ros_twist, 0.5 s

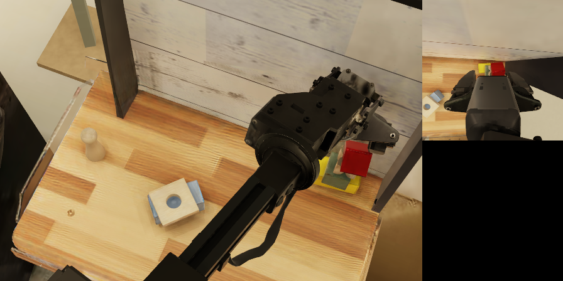R 372 -100 157, 35 -13 -93, 5 -99 15, 56. Camera 61 -79 771, 38 15 -91, 37 -93 0

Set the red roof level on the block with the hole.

twist: {linear: {x: 0.013, y: -0.005, z: -0.022}, angular: {x: -0.01, y: -0.04, z: 0.04}}
gripper: {position: 0.056}
